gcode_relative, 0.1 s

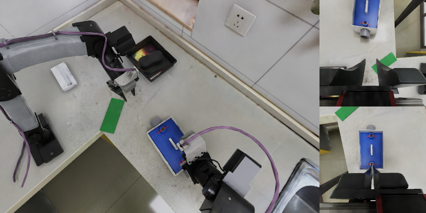R 394 -124 148, 8 73 -68, 100 -6 5, 2. L 369 179 146, 1 -72 -69, -100 -6 5, 35. Camera 284 -114 725, 24 30 -92, 79 -61 0

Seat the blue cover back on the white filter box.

T1 G91 G1 X0.0 Y0.0 Z0.0 A0.0 B0.0 C0.0 S0.0
T2 G91 G1 X-0.4 Y4.2 Z0.3 A0.2 B0.1 C0.1 S34.8
